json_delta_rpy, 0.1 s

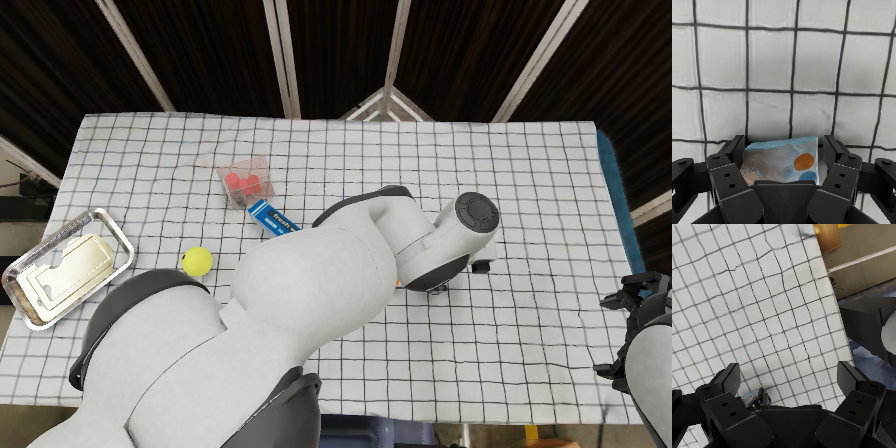R 301 -382 307, 0 0 -100, -95 31 0, 85. L 467 -210 13, 0 0 -100, -100 -7 0, 67. Camera 237 -11 849, 37 1 -93, 4 -100 0

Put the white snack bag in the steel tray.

{"left": {"position": {"x": -0.5, "y": -0.5, "z": -0.3}, "rotation": {"roll": -0.1, "pitch": -0.1, "yaw": 0.0}, "grip": 0.32}}
